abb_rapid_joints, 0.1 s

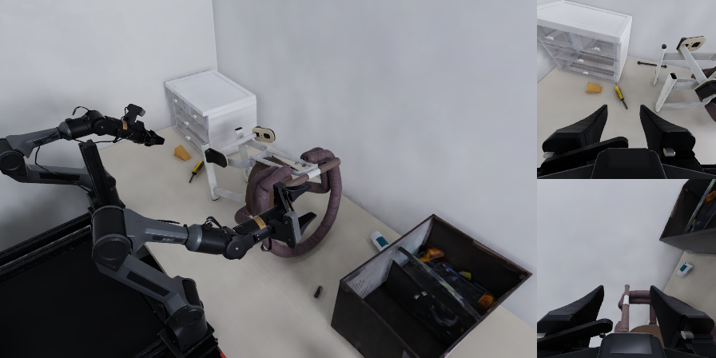R joints -23 60 -23 -22 -37 93, 332 -336 324, 100 -5 5, 3 -28 -96, 73. L joints 0 34 -25 4 33 -11, 216 317 229, 79 9 -60, 18 -98 8, 51. Camera -182 -852 953, 48 63 -61, 79 -61 0
T_ROB_R: MoveAbsJ [-23.1,60.0,-23.0,-21.7,-37.3,92.6], vmax, fine, tool0;
T_ROB_R: g_MoveTo 73.5;
T_ROB_L: MoveAbsJ [0.4,34.1,-25.0,3.8,33.0,-10.5], vmax, fine, tool0;
T_ROB_L: g_MoveTo 51.2;

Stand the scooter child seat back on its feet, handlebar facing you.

T_ROB_R: g_MoveTo 73.9;
T_ROB_L: MoveAbsJ [1.4,30.4,-23.6,5.5,33.3,-12.6], vmax, fine, tool0;
T_ROB_L: g_MoveTo 51.6;
